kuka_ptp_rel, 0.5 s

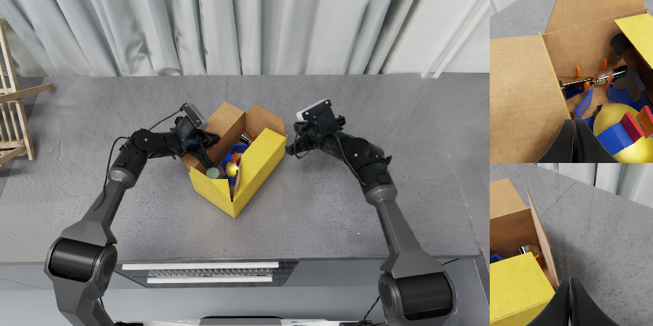R joints 7 96 -84 38 35 -47, 471 -146 180, 69 45 -57, 54 -84 0, 0. L joints -12 108 -90 -54 45 73, 469 67 129, 46 -67 -59, -83 -55 -2, 0. Camera 6 -14 864, 47 0 -88, 0 -100 0

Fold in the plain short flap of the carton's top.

R: PTP_REL {A1 4.20, A2 12.67, A3 -17.76, A4 -6.33, A5 2.74, A6 7.72}
L: PTP_REL {A1 0.01, A2 0.04, A3 -0.07, A4 0.02, A5 0.02, A6 -0.02}
